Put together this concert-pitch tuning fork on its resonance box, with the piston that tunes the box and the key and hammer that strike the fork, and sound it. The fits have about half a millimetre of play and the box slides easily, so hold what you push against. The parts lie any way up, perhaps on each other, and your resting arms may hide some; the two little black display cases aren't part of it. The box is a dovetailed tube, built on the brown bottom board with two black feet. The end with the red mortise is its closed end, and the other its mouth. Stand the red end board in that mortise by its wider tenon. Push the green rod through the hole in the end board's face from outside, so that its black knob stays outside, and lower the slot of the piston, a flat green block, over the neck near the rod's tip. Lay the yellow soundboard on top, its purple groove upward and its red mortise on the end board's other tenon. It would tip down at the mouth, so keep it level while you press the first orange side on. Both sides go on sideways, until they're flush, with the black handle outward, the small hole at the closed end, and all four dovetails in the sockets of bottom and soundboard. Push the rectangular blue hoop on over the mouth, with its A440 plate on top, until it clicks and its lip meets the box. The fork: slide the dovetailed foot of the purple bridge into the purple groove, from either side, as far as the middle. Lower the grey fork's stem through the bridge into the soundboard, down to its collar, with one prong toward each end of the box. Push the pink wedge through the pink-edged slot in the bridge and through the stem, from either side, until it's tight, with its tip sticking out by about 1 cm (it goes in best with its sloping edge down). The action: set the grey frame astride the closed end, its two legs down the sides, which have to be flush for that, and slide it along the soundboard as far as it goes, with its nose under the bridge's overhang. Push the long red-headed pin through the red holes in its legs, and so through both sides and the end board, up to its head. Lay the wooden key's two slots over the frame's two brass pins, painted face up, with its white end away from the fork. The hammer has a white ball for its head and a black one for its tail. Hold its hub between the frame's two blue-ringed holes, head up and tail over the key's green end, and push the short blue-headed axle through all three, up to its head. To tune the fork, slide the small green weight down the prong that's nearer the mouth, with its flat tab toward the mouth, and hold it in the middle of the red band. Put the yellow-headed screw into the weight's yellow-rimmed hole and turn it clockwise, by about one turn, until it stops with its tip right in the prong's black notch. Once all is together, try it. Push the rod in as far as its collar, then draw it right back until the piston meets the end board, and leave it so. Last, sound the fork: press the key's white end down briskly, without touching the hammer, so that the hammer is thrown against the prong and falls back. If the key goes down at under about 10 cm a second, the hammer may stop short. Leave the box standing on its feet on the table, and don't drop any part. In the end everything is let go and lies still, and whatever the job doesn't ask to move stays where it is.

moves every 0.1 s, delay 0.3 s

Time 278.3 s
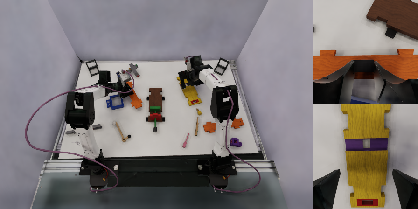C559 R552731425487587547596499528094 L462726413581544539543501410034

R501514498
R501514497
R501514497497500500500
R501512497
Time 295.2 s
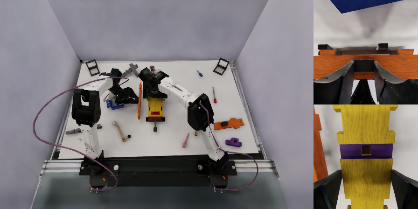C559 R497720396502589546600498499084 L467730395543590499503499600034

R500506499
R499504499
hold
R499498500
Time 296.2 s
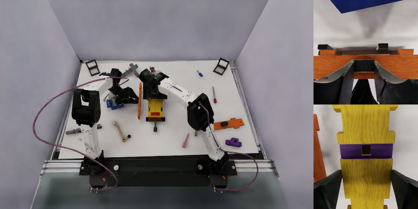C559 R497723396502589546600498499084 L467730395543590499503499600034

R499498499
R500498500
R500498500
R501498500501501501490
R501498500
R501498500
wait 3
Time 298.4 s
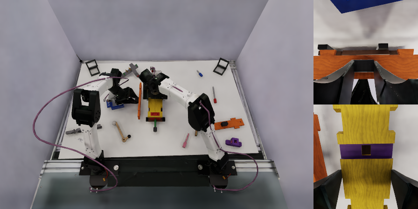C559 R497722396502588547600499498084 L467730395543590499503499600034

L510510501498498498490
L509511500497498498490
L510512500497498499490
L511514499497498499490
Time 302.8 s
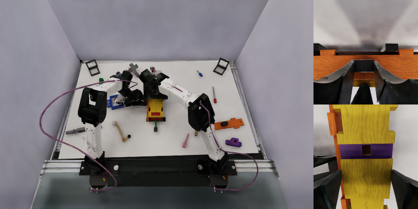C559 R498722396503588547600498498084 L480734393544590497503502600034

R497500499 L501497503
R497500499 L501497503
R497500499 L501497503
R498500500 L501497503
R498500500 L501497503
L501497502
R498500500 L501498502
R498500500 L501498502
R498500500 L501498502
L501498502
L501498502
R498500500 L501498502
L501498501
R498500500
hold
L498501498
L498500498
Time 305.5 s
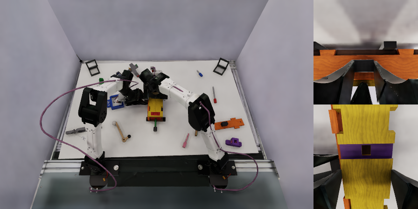C559 R498722397502588547600499497084 L481733395544590499502500600034

L507501499
R499500498 L506501499
R498500498 L505501498
R497500498 L504501498
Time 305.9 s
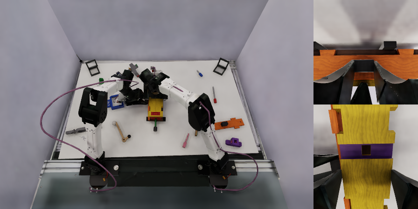C559 R498722397503588548600499497084 L481733395544590499502500600034

R497500498 L503500498
R496500498 L503500498
R496500498 L502501498
R497500498 L502501498
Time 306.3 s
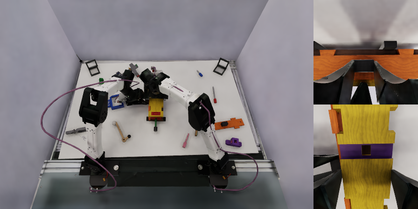C559 R499722397504588548600498496084 L482733395544590499502500600034

R497500498 L502500498
R497500499 L502500499
R497500499 L502500499
R497500499 L502500499
R497500499 L502500499
R497500499 L502500499
R497500499 L502500499
R497500499 L502500499500502499490
R496500499 L503500499500503499490
R496500499499498501490 L503500499500504499490
R496500499 L504500499500504499490
R495500499499497501490 L504499499500504499490
R494500499499497501490 L504499498500505499490
R494501499499496501490 L503499498500504499490
R493500498499496501490 L503499498500504499490
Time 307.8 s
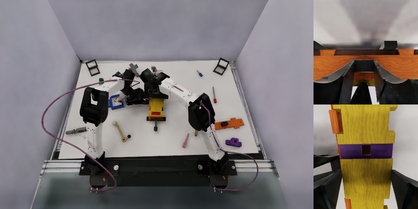C559 R499722397504588548600498495084 L483733395543590498503501600034

R493501498499496501490 L503499497500503499490
R493501498499496501490 L503499497500503499490
R493500498499496501490 L502499497500503498490
R493501498499496501490 L502499497500503498490
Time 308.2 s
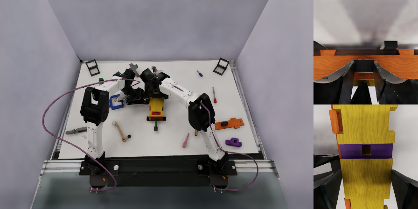C559 R500722397504588548600498495084 L483733396543590497504501600034

R493500498499496501490 L502499497500503499490
R493501498499496501490 L503499497500503499490
R493500498499496501490 L503499497500503499490
R493500498499496501490 L502499497500503498490
R493500498499496501490 L502499497500503498490
R493500498499496501490 L503499497500503499490
R493501498499496501490 L502499497500503499490
R496501499500498500490 L502499497501503498490
R499501499500500500490 L502499497501503498490
L502499497500503498490
L502499497500503499490
L503499497501503498490
L502499497500503498490
L502499497500503498490
L502499497501503499490
L502499497501503498490
L502499497501503498490
L502499497501503498490
L502499497500503498490
L502499497500503498490
L502499497501503498490
L502499497501503498490
L502499497500503498490
R499501500500500500514 L503499497500503498490
R500501500500500500511 L502499497501503498490
R499501500500500500511 L503499497501503498490
R506501502 L500499497
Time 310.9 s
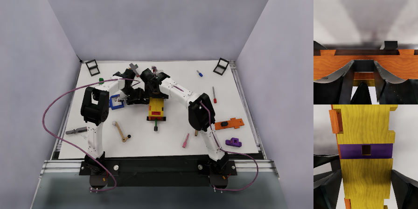C559 R500722397504588548600498495084 L483733396543590497505501600034

R507501503500504500500 L500499498
R507501503500504500500 L500499498
R507501503500504500500 L500499498
R506494501500504500500 L500499498
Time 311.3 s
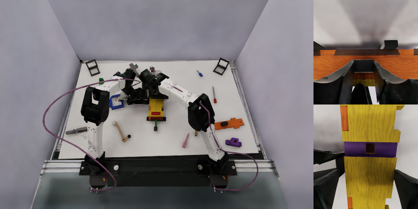C559 R498722396502588548600498499095 L484733395543590497506500600034

R506487498500504500500 L500499498
R506481496500504500500 L500499498
R505474494500504500500 L500499498
R505470493500503499500
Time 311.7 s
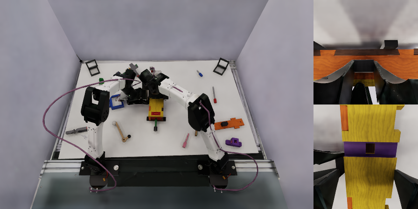C559 R498722396502588548600498499095 L484733395543590497507500600034

R505468493
R506467493
R508467493501502499500
R519472496500502496500 L498499501
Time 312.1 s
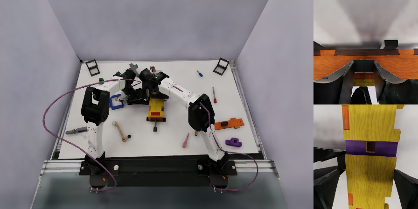C559 R498718395503589546600498497095 L484733395545589496509500600034

R530477500498502494500 L498499501
R548483506496502489500 L498499501
R570489513494504483500 L497499501
R582492515493504480500 L495499501
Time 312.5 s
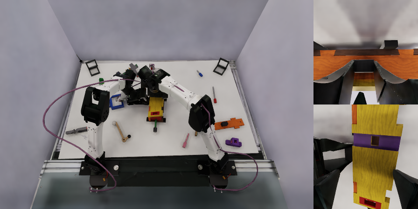C559 R495713392498589545600503499095 L484733394545589496509500600034

R576494515495504480500 L495499501
R578495511494503480500 L495499501
R578495507493501480500 L497499500
R585495507491501479500 L497499500
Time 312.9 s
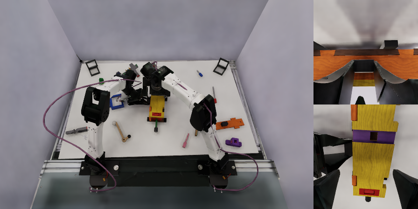C559 R500711393497591540600503500095 L485733394545589496509500600034

R578496506493502480500 L497499500
R569498503494502481500 L497500500
R569500498492501481500 L497499500
R577501496489500480500 L497499500
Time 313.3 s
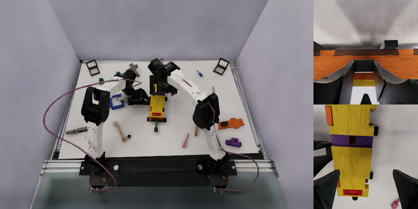C559 R510711395502593536600498501095 L485733394545589496509500600034

R572501495490501481500 L498500500
R580502496488502480500 L498500500
R571502494490501481500 L498500500
R575503490487500481500 L498500500
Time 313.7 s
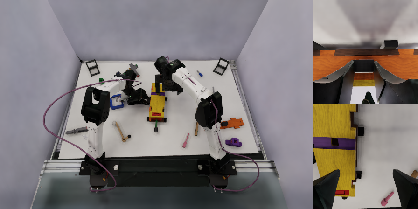C559 R520711397505595531600494502095 L485733394545589496509500600034

R581505487486500482500 L498500500
R573502488487500483500 L498499500
R578502486486500483500 L498500500
R566499488489500484500 L498500500
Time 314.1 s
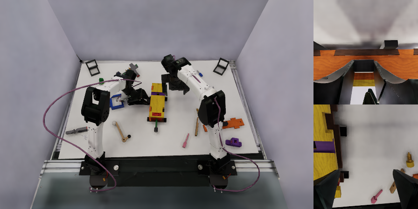C559 R529713397508596525599490504095 L485733394545589496509500600034

R571502483486499484500
R577503480484499484500
R570501481485499484500
R574501478484499485500
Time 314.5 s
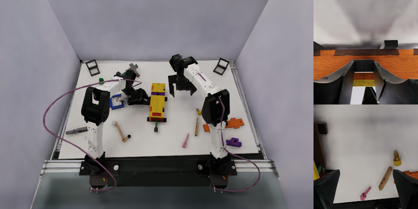C559 R538714396510598520599488505095 L485733394545589496509500600034

R563499479486499486500
R568501472483498486500
R575502470482499487500
R567500471483499487500
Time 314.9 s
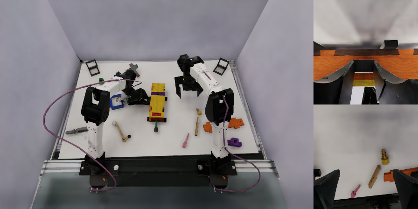C559 R547717395512598513599487506095 L485733394545589496509500600034

R570499469482499488500
R558496472484498488500
R563498465481497489500
R569499460479498490500
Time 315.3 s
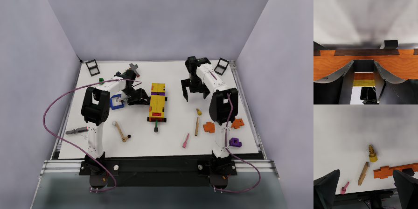C559 R557719392513599505599487508095 L485733394545589496508500600034

R562497462481498490500
R565496460480498491500
R554494464482497492500
R557495457480497493500
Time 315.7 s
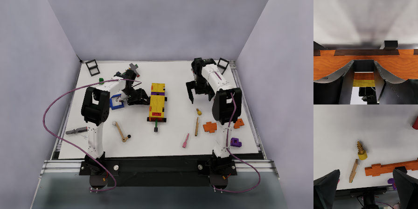C559 R566721388512599498599488510095 L485733394545589496508500600034

R562496451478497495500
R555495455479497494500
R555494454479497495500
R547492458481496495500
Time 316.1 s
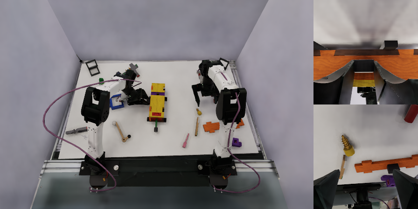C559 R573723384511599491599490512095 L485733394545589496508500600034

R547493453479496496500
R546492452480497497500
R545491452480498497500
R541490454480497497500
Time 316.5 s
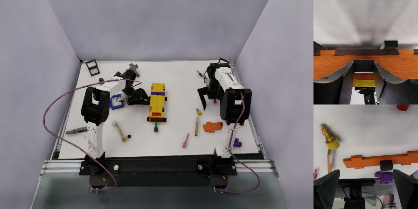C559 R581725379508598484599494513095 L485733394545589496508500600034

R537489457481497497500
R534489459482497496500
R532489459482497496500
R532488459482497496500
